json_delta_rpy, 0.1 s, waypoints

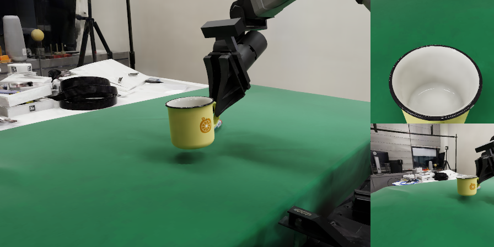R 438 59 89, 5 85 -52, 99 -10 -7, 13. Camera 30 624 260, 63 -72 -27, -75 -66 0

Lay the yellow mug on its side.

{"arm": {"position": {"x": -1.3, "y": 8.5, "z": 48.4}, "rotation": {"roll": -13.4, "pitch": -1.9, "yaw": 4.5}, "grip": 0.00}}
